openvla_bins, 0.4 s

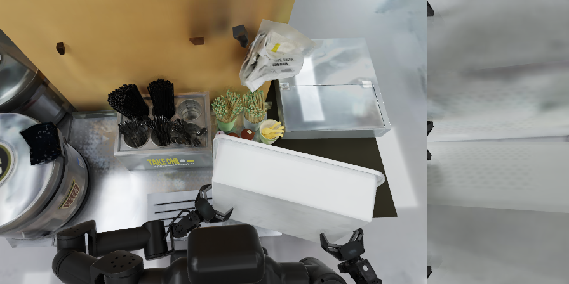R 428 292 1032, -36 -83 43, -93 34 -12, 107. L 46 195 1076, 78 -55 30, -63 -72 31, 107. Camera 1297, -2 -38 -93

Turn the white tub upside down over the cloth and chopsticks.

114 131 119 119 126 130 254 114 130 120 119 124 129 255
